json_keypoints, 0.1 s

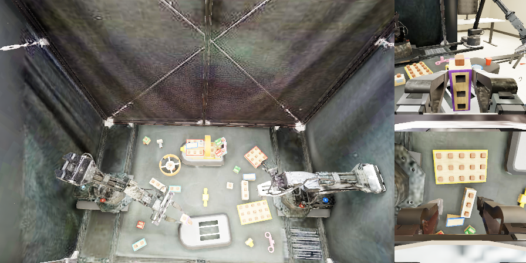R -25 -288 195, -10 13 -99, -19 97 14, 52. L -132 88 196, -41 -91 -7, -91 42 0, 32. Camera -219 19 1228, 44 2 -90, 3 -100 0
{"right": {"points": [-13.6, -303.3, 313.3, -18.6, -323.5, 189.6, -32.1, -253.0, 199.9]}, "left": {"points": [-81.9, 196.7, 204.5, -155.1, 98.6, 195.6, -108.1, 77.1, 195.6]}}

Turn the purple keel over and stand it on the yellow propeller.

{"right": {"points": [-24.3, -284.4, 315.1, -33.0, -292.2, 190.3, -53.2, -225.0, 208.5]}, "left": {"points": [-83.1, 197.5, 200.3, -141.8, 92.8, 190.4, -123.6, 84.5, 190.4]}}
